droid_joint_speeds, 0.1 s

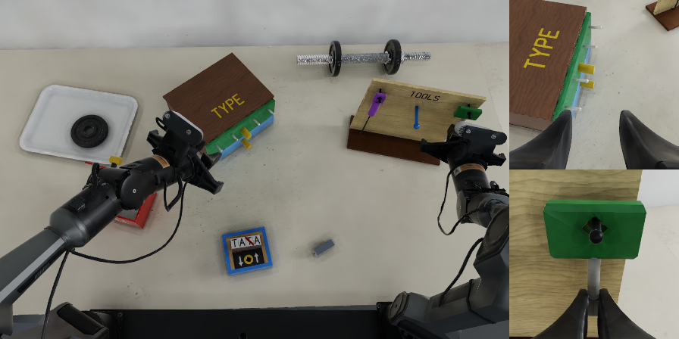R joints -30 99 -31 -25 -44 14, 381 -459 133, 89 -22 -40, -24 -97 0, 8. L joints -32 79 -47 -27 16 32, 314 75 203, 56 -49 -67, -66 -75 0, 36. Camera -1 -4 865, 38 -2 -92, -3 -100 1

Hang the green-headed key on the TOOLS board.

[0.01, 0.05, 0.05, 0.11, -0.17, -0.15, 0.77, 0.00, 0.00, 0.00, 0.00, 0.00, 0.00, 0.66]
